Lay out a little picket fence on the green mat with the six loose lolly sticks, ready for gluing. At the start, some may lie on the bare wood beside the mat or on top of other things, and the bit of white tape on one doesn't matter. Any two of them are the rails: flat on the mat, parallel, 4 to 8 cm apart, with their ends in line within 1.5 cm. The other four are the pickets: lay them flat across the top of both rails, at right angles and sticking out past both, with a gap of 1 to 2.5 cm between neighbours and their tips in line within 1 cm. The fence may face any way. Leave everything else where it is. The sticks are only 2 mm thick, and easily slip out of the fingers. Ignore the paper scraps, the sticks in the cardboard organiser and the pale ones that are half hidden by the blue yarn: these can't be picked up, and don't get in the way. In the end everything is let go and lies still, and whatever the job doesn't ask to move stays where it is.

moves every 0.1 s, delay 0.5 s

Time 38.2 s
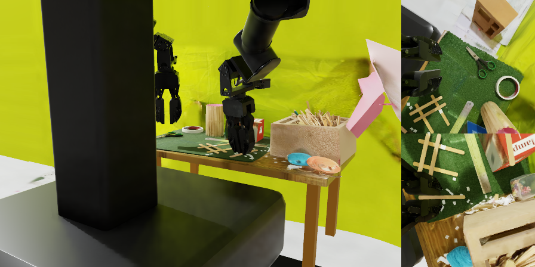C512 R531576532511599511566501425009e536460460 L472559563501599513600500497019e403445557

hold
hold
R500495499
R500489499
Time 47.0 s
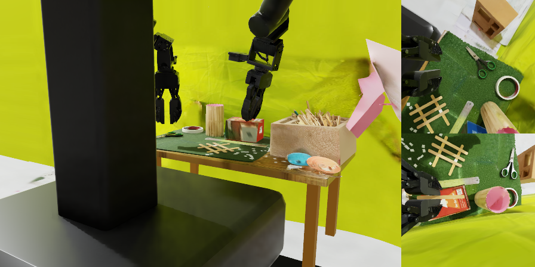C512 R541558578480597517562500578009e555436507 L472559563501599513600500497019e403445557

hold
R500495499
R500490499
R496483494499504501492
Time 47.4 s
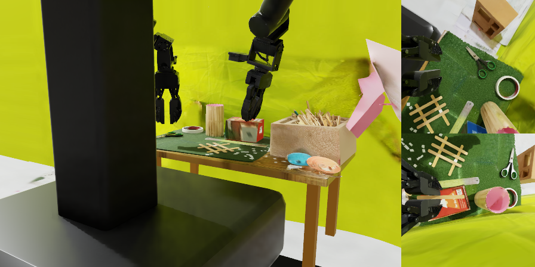C512 R541558578480596517562500578009e555436506 L472559563501599513600500497019e403445557

R491477492500508501492
R479484480500514502492
R469494470500518503492
R464507462499519504492
R468514464499519504492
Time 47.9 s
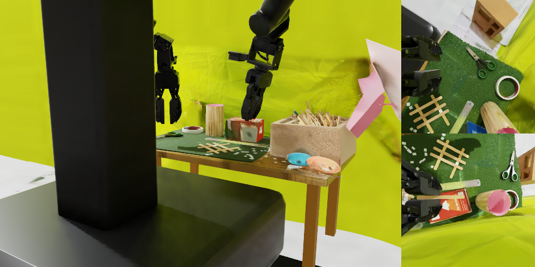C512 R541557575480597515563501577009e559436504 L472559563501599513600500497019e403445557

R478528476499514504492
R487541485499509503492e472522488
R497538496500505500492e471516499
R499531497
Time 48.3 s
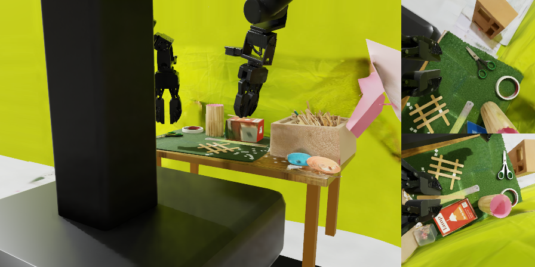C512 R533554565482597518579503561009e565438495 L472559563501599513600500497019e403445557

R504519504
R504512502
R503507503
R502504503
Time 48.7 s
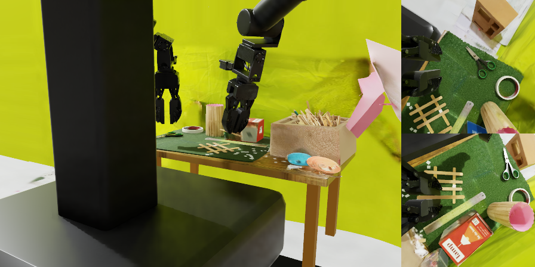C512 R525566555481596520588507547009e559447488 L472559563501599513600500497019e403445557

R502501504
R501499504
R501498504
R501498504
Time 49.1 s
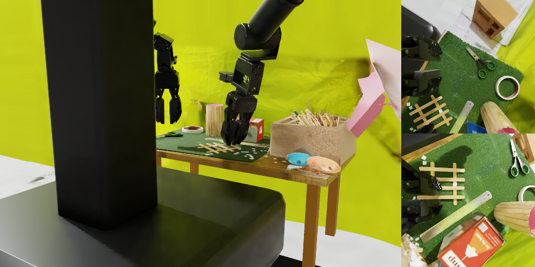C512 R525574554482596520589507546009e552449489 L472559563501599513600500497019e403445557

R501498504
R501498504
R501499503
R501499503
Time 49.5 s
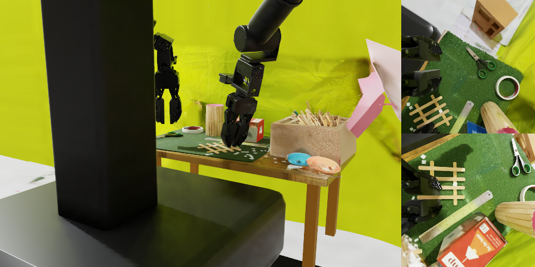C512 R525575554482596520589507546009e551450490 L472559563501599513600500497019e403445557

R501499502
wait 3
R501498500500500500514
R501495500500500500511
R500490500500500500509
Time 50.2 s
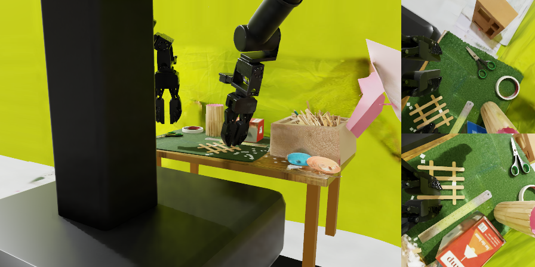C512 R525575555482596520589507546009e551449490 L472559563501599513600500497019e403445557

R499485500
R501473496501500499500
R504463492
R505455486503499497500
R505451482504499496500
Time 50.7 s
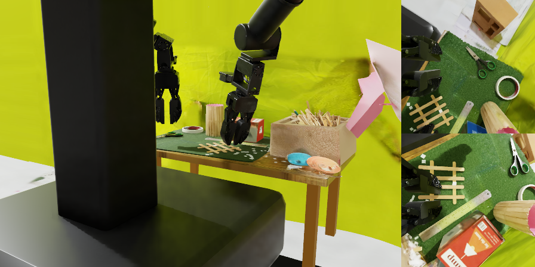C512 R525574555482596520589507546017e553449489 L472559563501599513600500497019e403445557

R498470486
R494490496
R495500498
R497501497
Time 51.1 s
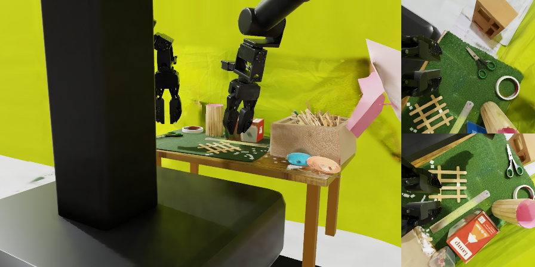C512 R527565553484597520589505545018e560447484 L472559563501599513600500497019e403445557

R497501497
R498501498
R498500498
R499500499
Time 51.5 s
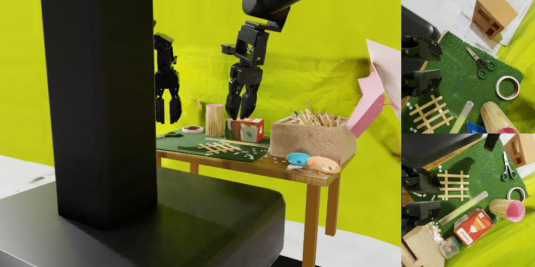C512 R529552549488596524589500546018e568445476 L472559563501599513600500497019e403445557

hold
hold
hold
hold
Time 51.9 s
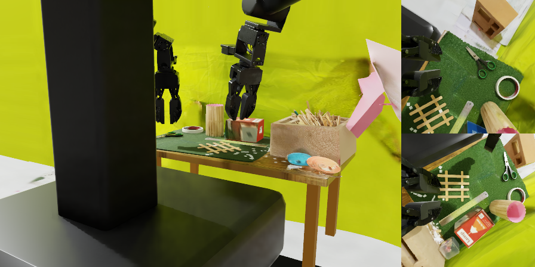C512 R529552549488596524589500546018e568445476 L472559563501599513600500497019e403445557

hold
hold
hold
hold
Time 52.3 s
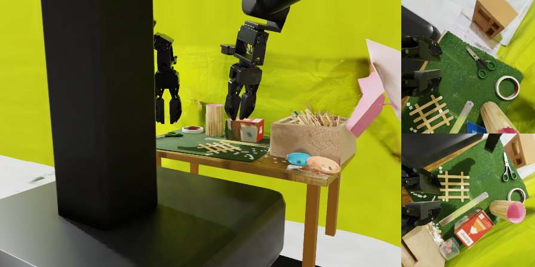C512 R529552548488596524589500546018e568445476 L472559563501599513600500497019e403445557

hold
hold
hold
hold
